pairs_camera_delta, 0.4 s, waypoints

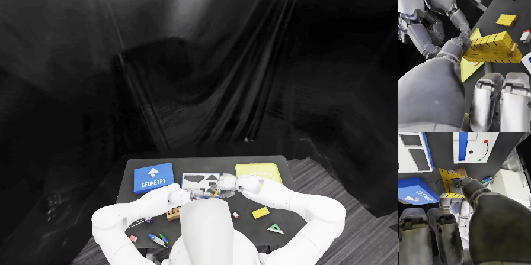R 97 338 1076, -33 61 72, 72 66 -23, 8, tips -40 -88 193, -40 -102 194, -22 -77 99, -3 -78 93, 16 -85 82. L 69 361 1072, 97 22 -5, -7 48 87, 37, tips -51 69 199, -51 117 198, -28 75 100, -8 77 94, 9 86 86. Camera 1231, -3 -66 -75

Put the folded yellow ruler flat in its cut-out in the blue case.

R: grip=+16 thumb thumb_x=-4 thumb_y=+6 thumb_z=+3 index index_x=-2 index_y=-5 index_z=+2 | L: rotation rx=+0.1 ry=+0.0 rz=+0.0 grip=-37 index index_x=+0 index_y=+0 index_z=+0 ring ring_x=+0 ring_y=+0 ring_z=+0
